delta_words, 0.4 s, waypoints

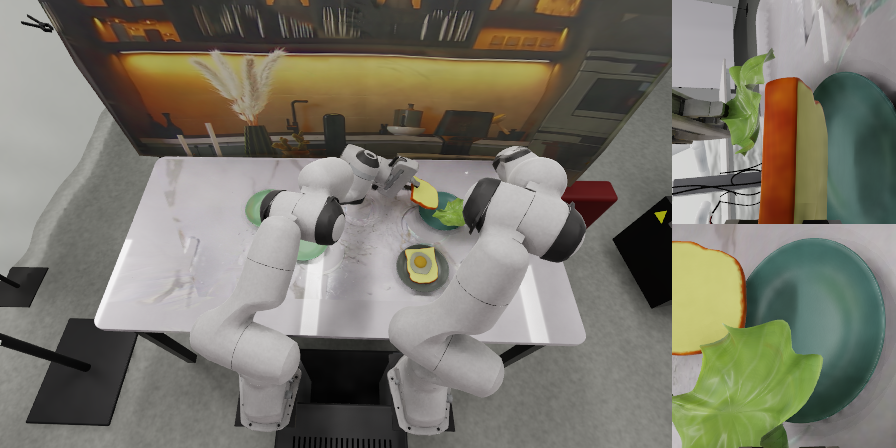R 458 1054 708, -60 79 12, 80 60 3, 8. L 258 1057 818, 90 35 -27, -34 94 9, 14. Camera 1183, -2 85 53, 100 2 0

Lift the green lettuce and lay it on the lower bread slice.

R right 0 close 2 L right 25 down 34 near 10 tipaway 2 tipleft 8 open 1
